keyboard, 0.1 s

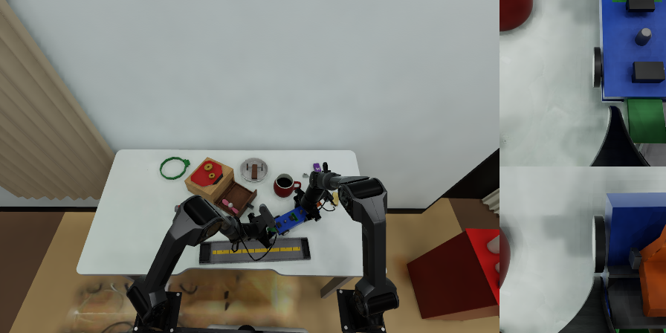R 200 1000 458, -15 99 -8, 47 0 -88, 60. L 69 999 391, 60 73 33, 48 1 -88, 37. Camera 1065, -1 82 57, 100 1 0

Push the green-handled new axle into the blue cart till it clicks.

R> x41 L> a1 r1
